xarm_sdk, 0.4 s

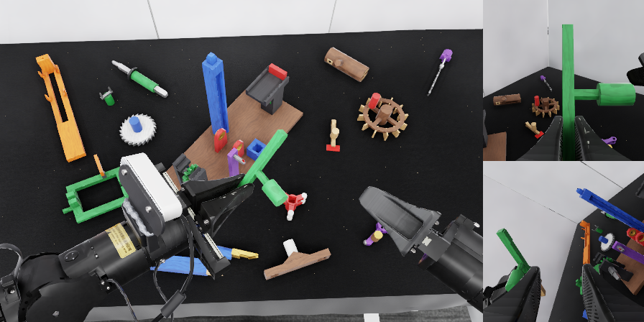R 168 -153 281, 72 69 -9, 29 -41 -86, 30. L 192 3 278, 53 -83 -16, -84 -54 3, 8. Camera 2 -3 704, 47 0 -88, -4 -100 -2
right.set_servo_cartesian([168.0, -152.8, 280.8, -95.9, -29.6, -43.6])
right.set_gripper_position(255)
left.set_servo_cartesian([191.8, 2.8, 277.8, 169.4, -80.4, -46.6])
left.set_gripper_position(69)

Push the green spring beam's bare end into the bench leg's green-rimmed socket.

right.set_servo_cartesian([176.4, -113.7, 291.3, -90.2, -12.2, -42.5])
right.set_gripper_position(251)
left.set_servo_cartesian([187.2, 51.5, 266.7, 180.4, -85.3, -52.1])
left.set_gripper_position(0)
